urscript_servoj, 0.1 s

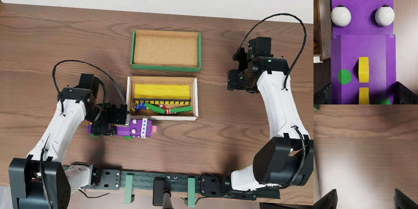R joints 0 97 80 -60 -1 -2, 360 -252 153, 24 1 -97, 3 -100 0, 56. L joints -3 78 48 -64 24 88, 188 176 108, -7 -40 -91, -100 0 8, 62. Camera 10 23 925, 31 1 -95, 6 -100 1
servoj([0.0031, 1.6874, 1.4023, -1.0461, -0.0154, -0.0433]) # right
rq_move(99) # right
servoj([-0.0485, 1.3527, 0.8333, -1.1209, 0.4123, 1.5369]) # left
rq_move(81) # left

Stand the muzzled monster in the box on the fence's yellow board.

rq_move(97) # right
servoj([-0.1345, 1.4870, 1.0114, -1.1210, 0.4771, 1.4032]) # left
rq_move(196) # left
